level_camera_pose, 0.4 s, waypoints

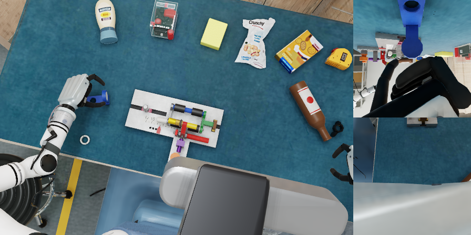R 442 933 54, -55 82 16, 26 -1 97, 28, tips -31 80 135, -35 122 134, -30 80 72, -46 83 67, -64 89 60. L -241 1034 284, 86 51 7, -8 -1 100, 54, tips 35 67 137, 39 135 135, 32 81 71, 49 85 65, 65 90 57. Camera 1125, 0 98 19, 100 0 0
R610733263445582516526499597028t500500500i500500500m500500500r500500500l500500500 L440758321586551507492499600054t500500500i500500500m500500500r500500500l500500500

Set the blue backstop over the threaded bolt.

R610733263445582516526499597030i500499500 L440765321586551507492500600060
